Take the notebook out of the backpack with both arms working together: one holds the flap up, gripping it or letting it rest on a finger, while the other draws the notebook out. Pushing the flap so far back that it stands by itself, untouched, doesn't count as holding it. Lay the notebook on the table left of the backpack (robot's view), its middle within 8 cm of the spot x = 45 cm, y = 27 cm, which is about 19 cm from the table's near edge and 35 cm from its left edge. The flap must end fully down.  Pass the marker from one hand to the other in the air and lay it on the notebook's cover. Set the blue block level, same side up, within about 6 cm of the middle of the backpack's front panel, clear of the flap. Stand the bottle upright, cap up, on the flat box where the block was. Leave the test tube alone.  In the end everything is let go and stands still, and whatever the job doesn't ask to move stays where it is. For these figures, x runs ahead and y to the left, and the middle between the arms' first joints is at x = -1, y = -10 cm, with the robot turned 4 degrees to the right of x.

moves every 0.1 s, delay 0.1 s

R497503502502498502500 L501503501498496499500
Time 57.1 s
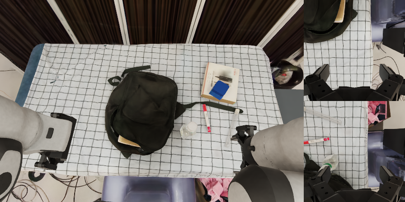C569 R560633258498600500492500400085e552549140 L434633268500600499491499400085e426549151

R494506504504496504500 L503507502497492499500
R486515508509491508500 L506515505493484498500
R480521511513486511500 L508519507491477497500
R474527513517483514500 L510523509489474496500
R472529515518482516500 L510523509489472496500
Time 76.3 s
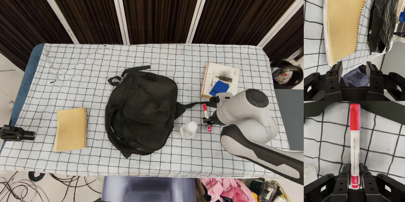C569 R568702300486599499599514508014e607572210 L375677282583556497556419516041e393563228

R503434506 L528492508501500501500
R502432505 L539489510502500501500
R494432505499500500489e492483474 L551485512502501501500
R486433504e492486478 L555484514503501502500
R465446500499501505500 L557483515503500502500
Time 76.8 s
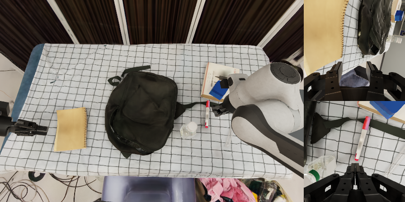C569 R567669303486599499599514508001e602561198 L393672287582556496556418512041e401557224

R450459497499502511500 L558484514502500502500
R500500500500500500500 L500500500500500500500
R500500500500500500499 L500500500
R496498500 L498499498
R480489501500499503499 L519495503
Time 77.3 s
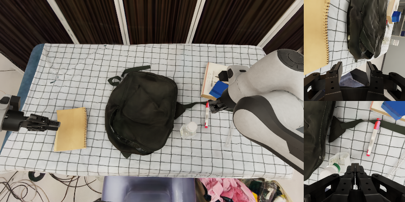C569 R557658302480598499598520506001e601559194 L405668290582557497557418511041e407552221

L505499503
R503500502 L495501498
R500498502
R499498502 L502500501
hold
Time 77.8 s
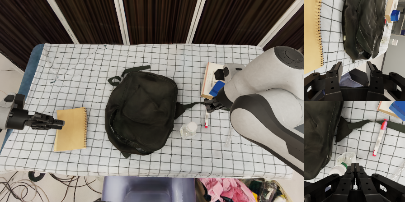C569 R555657303480598498598520506001e601559195 L409667291582557496557419511041e409551220

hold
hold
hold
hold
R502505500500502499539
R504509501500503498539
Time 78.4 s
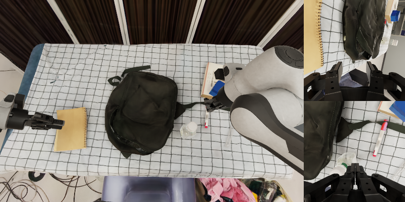C569 R555657303479598498598521506002e601559195 L408667291582557497557419511041e409551220

R509522502500505495536
R512531504500508493528
R516543505500511490519
R518548506500512489512
R517544506500510490500
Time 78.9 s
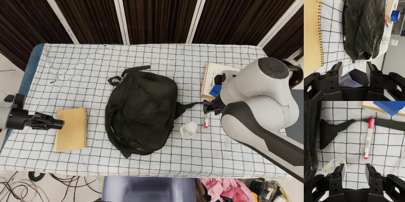C569 R560669304488599499599512494037e597558200 L408667291582557497557419511041e409551220

R514537506500509492500
R512523505501506494500
R506514504501503496500
R502505502
R502501501
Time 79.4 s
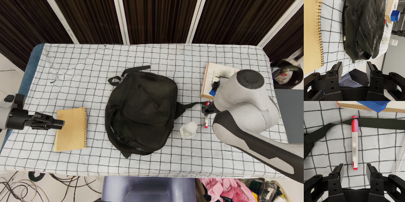C569 R567686305501600499598499480040e593560210 L408667291582557497557419511041e409551220

hold
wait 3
R500508500
R500516500501499501500
R500534499
R501544500501499502500
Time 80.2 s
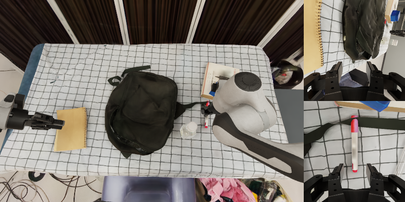C569 R567691305501600500598499481040e595562212 L408667291582557497557419511041e409551220

R500538501
R500524503
R502511503
R500509502
R500507501500501500460
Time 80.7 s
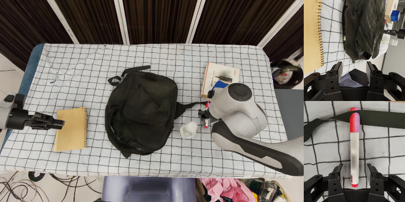C569 R567705305499600500598501482040e599570219 L408667291582557497557419511041e409551220

R501503501500501500460
R500500501500500499463
R500500501500500499472
R501500501500500499481e503502500
R501500500500500500486e504502499
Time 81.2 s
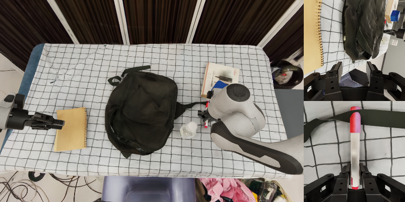C569 R567707305499600500598501481014e599571220 L408667291582557497557419511041e409551220

R500500500500500500486
R500500500500500500486
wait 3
R500492500
R500485500
R500469500
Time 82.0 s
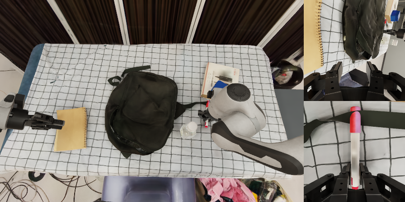C569 R567705306500600500598500481014e599570218 L408667291582557497557419511041e409551220

R500460498
R500445499
R500435499
R495430498e488475465
R490431496e489479467
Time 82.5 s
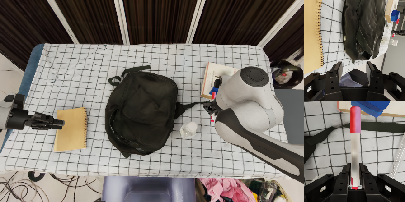C569 R567683307500600501598500481014e594560208 L408667291582557497557419511041e409551220

R471444494500498506490 L507498502501501500500
R456454492500497511490 L513497503
R440476489500496515490 L530492508502501501500
R435490488501496516490 L540489511502500502500
R432501487502496516490 L553485514502500502500
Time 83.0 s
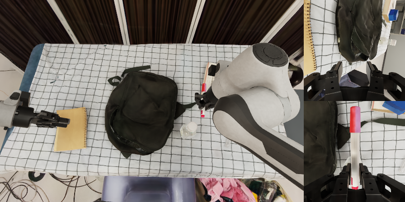C569 R546655304484599501598516486014e594555197 L417664293582558497558419508041e412550217

R431501488502497515490 L556484515502500502500
R431500490501497515490 L557484516503501502500
R432500491501497516490 L557484516503501502500
R433501490501497516490 L557484516502500502500
R432501490501496515490 L557484516503500502500
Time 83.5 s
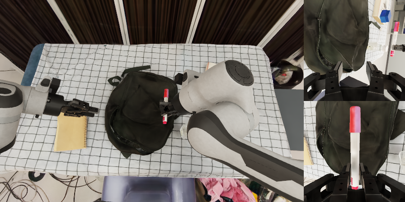C569 R509656298457590501590543493014e599561205 L447655301579561498561421503041e423545210

R438500491501497513490 L551485515503501502500
R445500493501498512490 L544487513
R465500496501499509490 L528492510501500501500
R479501498501499506490 L518495507
R493500500 L506498503
